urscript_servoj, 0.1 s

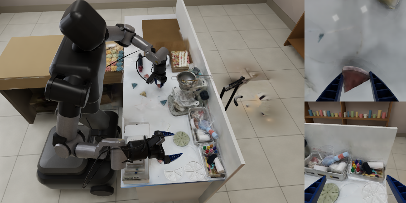R joints 10 -18 -25 -122 112 -47 48, 437 -318 257, 93 26 -27, 27 -96 -1, 102. L joints -44 54 -50 -82 -117 -75 12, 389 283 41, 0 1 -100, -71 71 0, 42. Camera 312 -739 1142, 2 62 -79, 100 -2 0
servoj([0.1810, -0.3091, -0.4380, -2.1220, 1.9605, -0.8153, 0.8438]) # right
rq_move(0) # right
servoj([-0.7711, 0.9397, -0.8724, -1.4316, -2.0443, -1.3044, 0.2133]) # left
rq_move(149) # left

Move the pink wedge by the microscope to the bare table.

servoj([-0.7729, 0.9746, -0.9443, -1.6503, -2.0653, -1.3271, 0.3580]) # left
rq_move(175) # left
